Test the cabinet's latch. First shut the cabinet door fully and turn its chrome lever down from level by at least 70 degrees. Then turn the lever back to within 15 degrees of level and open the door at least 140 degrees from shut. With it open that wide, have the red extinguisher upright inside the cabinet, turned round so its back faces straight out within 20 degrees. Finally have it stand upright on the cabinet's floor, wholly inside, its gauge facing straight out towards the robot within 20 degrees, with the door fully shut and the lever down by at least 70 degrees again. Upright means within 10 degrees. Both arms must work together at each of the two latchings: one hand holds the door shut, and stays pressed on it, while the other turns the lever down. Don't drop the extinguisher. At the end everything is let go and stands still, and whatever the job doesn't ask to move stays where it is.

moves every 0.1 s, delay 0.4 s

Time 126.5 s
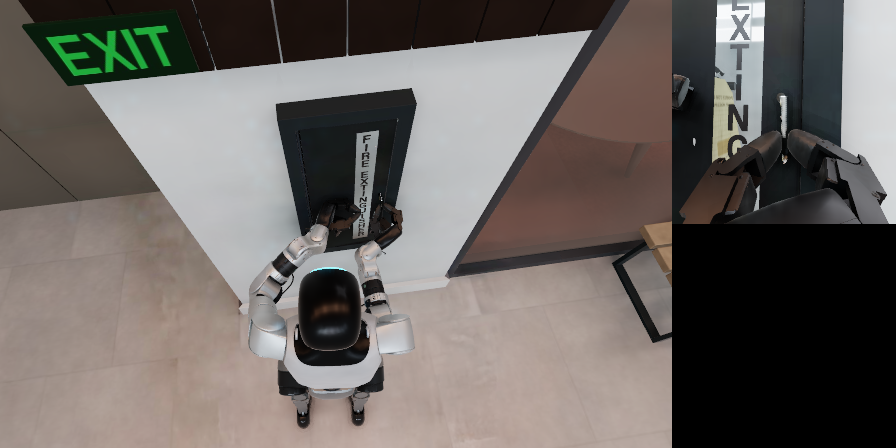C561 R530748403471460587595498530005e528758323 L513738391599512508492501600000e452743339

R503500491500501499508 L497500504
R503499487500501499506 L497500504
R503499487500501499505 L497500504
R509490487500501499537 L493491497500501494540
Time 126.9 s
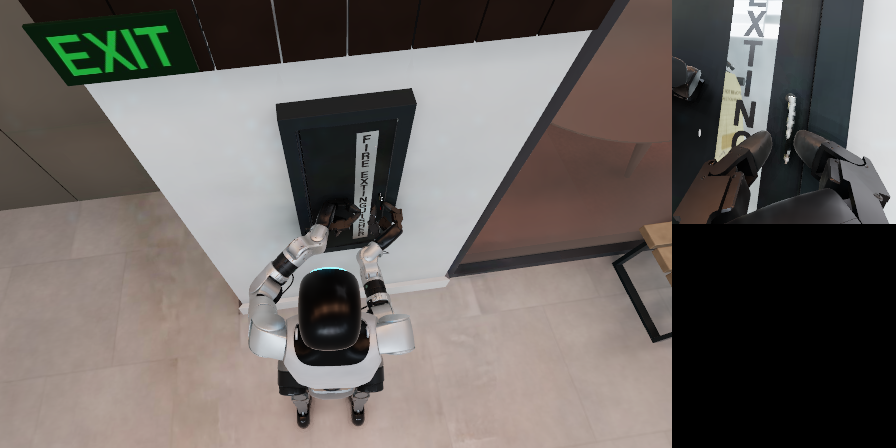C561 R529748402466461586594489532021e529759322 L513738391599512508492501600000e452743339

R514483487500501499537 L488483490500504488540
R518477486500501499530 L485475485499507483540
R518477486500501500520 L486471482500508481533
R519477486500501500513 L489471480500509481524
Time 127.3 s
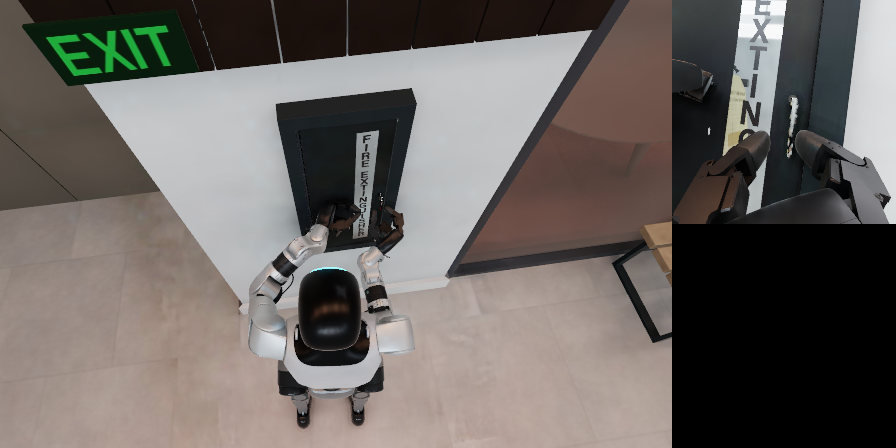C561 R530747398466461586594488532028e531761319 L513738390599511507493501600003e450743338

R520478486500501500509 L490472478499510481517
R515486490500501500507 L492478484499508486512
R509495495499501500506 L495486489499505490509
R506501499499501501506 L497492494500503494507
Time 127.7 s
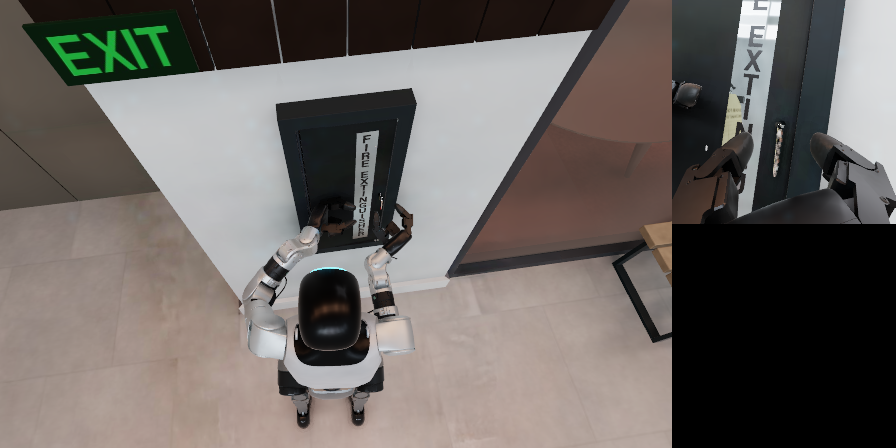C561 R535739393465461585594487533051e534762315 L507731385600492500500502600037e446745335

R506503499499502500505 L497494495500503495506
R506502499499502500505 L498495495499503496506
R505502499499502500505 L498495495499502496505
R504502499499501500505 L498496496499502496505
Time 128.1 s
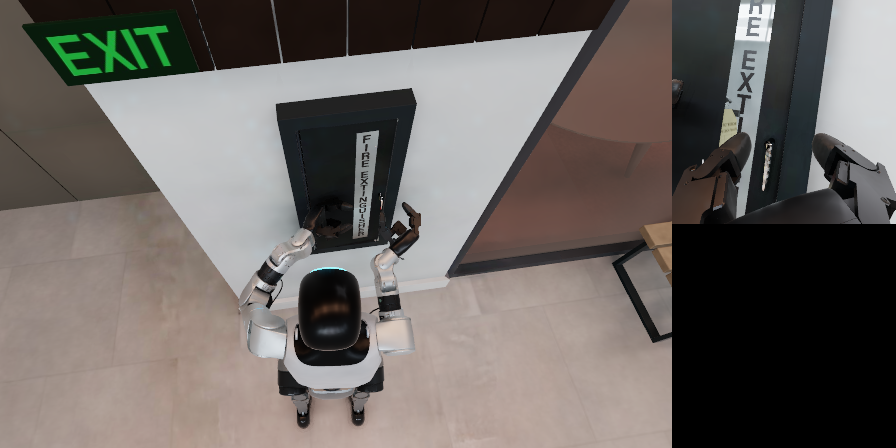C561 R538735391465460585593487533053e536762314 L505725382598481494506501600043e444746333

R503501499500501500505 L498497496499502496505
R501501500500500500505 L498497496499502496505
R500500500500500500505 L498497497499501497505
R500500500500500500505 L498497497499502497505
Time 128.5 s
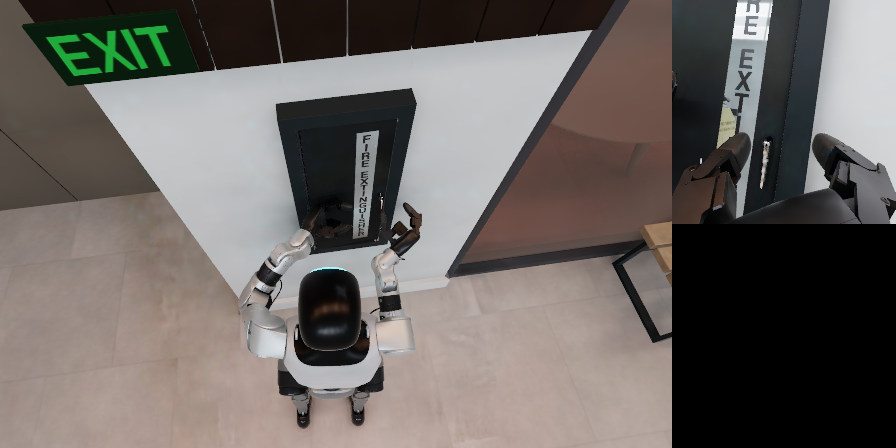C561 R539735391466461585594487532054e536762313 L505724381597478492508501600043e444747332

L498497497499502497505
L498497496499502497505
L498497496499501497505
L498497496499501497505
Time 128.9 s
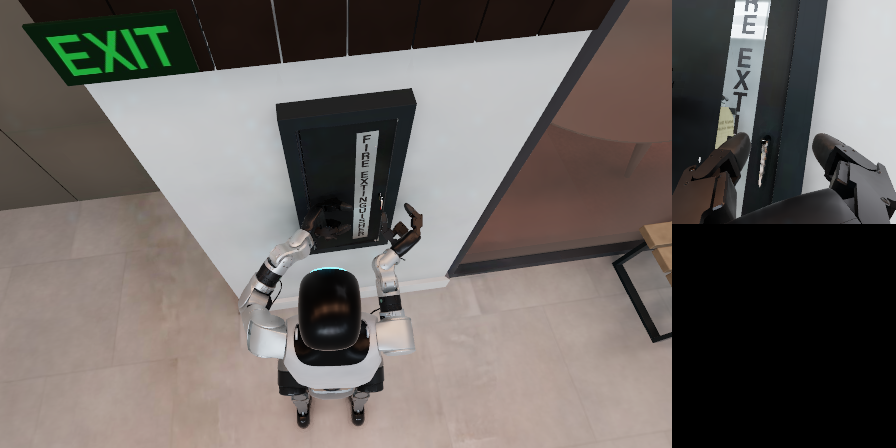C561 R539735391466461585594487532054e537762313 L505723380596475491509500600044e444747332

L498497497499501497505
L498497497499502497505
L498497497499502497505
L498498497499502497505
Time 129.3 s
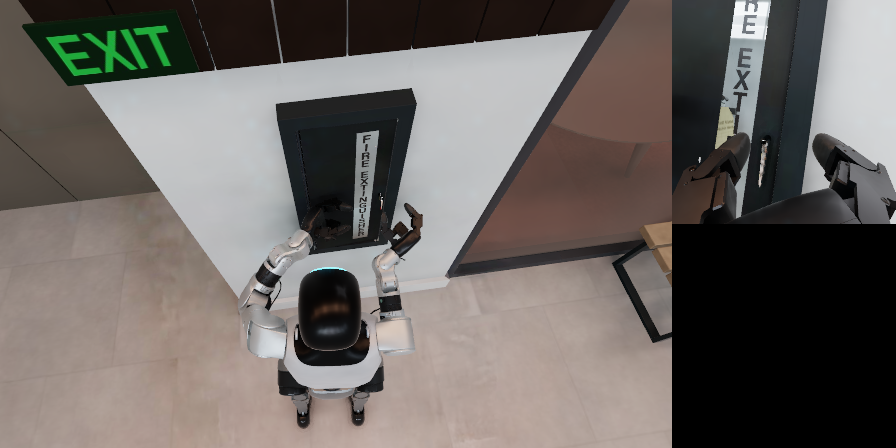C561 R539735391466461585594487532054e537762313 L504722379596474490510500599044e444747332

L498499498499501498505
L499500498499501498505
L499499498499501498505
L499499498499501498505
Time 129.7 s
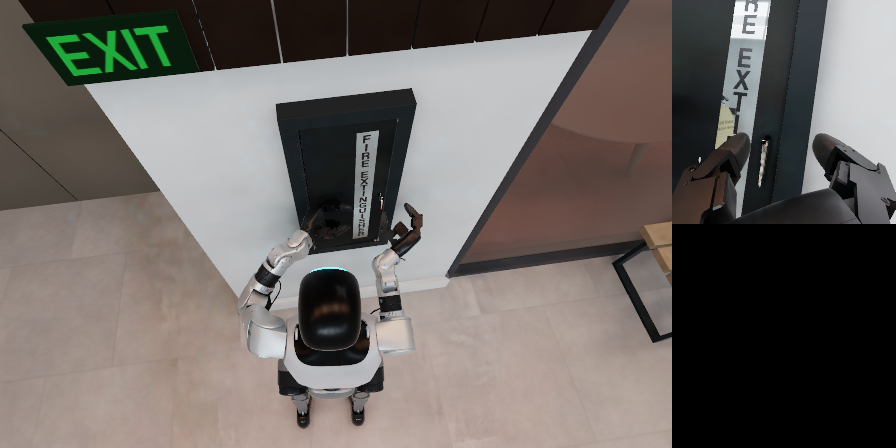C561 R539735391466461585594487532054e537762313 L504722379595472489511500599044e443747331

L500499498499501499505
L500500499499500499505
L500500500499500500505
L500501500500500500505
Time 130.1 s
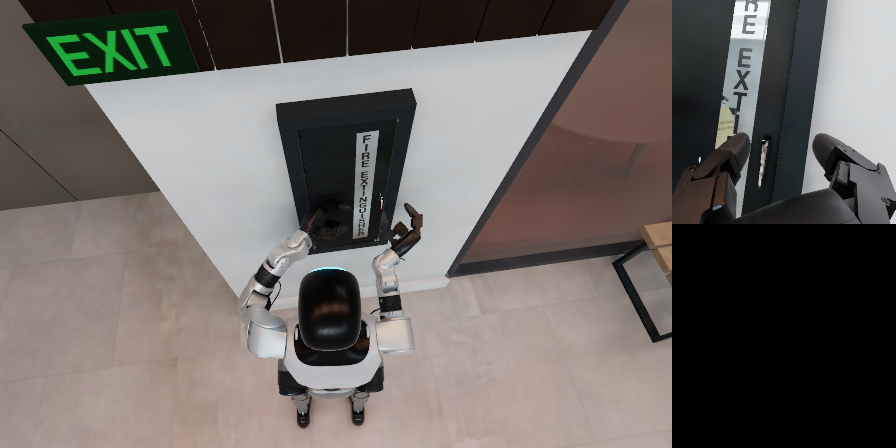C561 R539735391466461585594487532054e537762313 L504721379595471489512500599044e443747331

L500501500500500500505
L500500500500500500505
L500500500500500500505
L500500500500500501505
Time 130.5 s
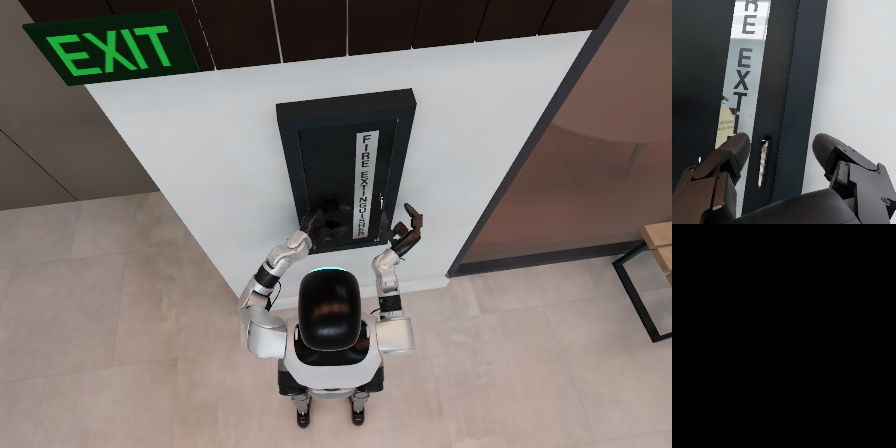C561 R539735391466461585594487532054e537762313 L504721378595470489512501599044e443747331

L500500500500500501505
L500500500500500500505
L500500500500500500505
L500500500500500500505
L500499500500500500505
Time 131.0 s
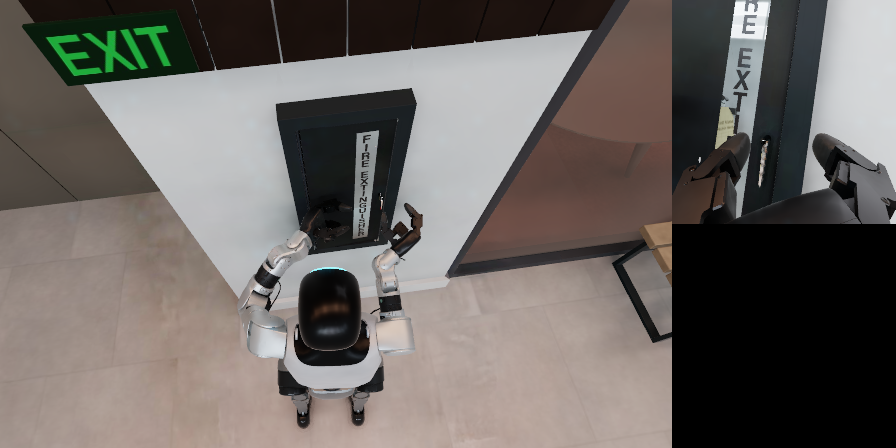C561 R539735391466461585594487532054e537762313 L504722378595471489512501599044e443747331

L500500500500500500505
L500500500500500500505
L500500500500500500505
L500500500500500500505
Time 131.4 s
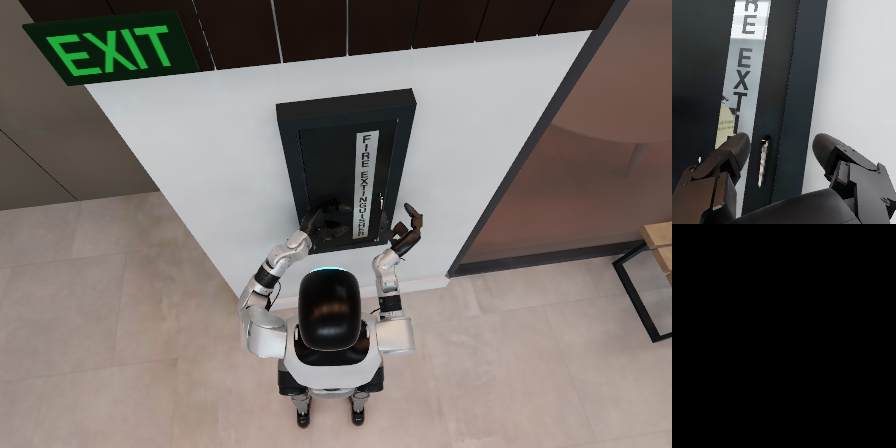C561 R539735391466461585594488532054e537762313 L504722378595471489512501599044e443747331

L500500500500500500505
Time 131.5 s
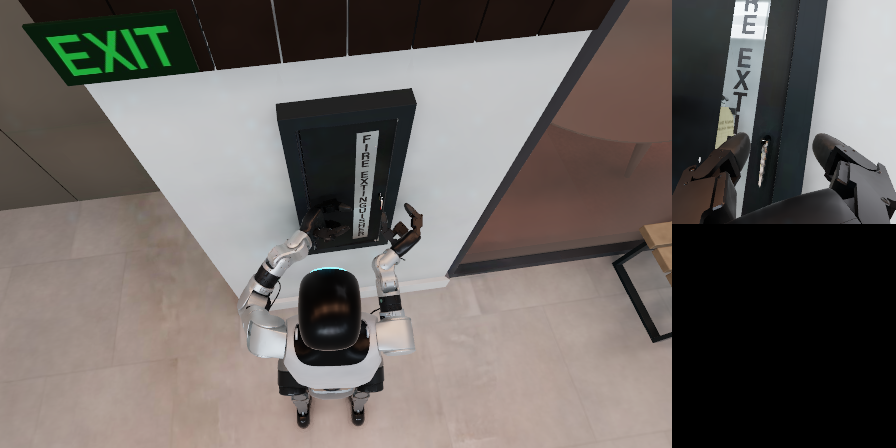C561 R539735391466461585594488532054e537762313 L504722378595471489512501599044e443747331

done
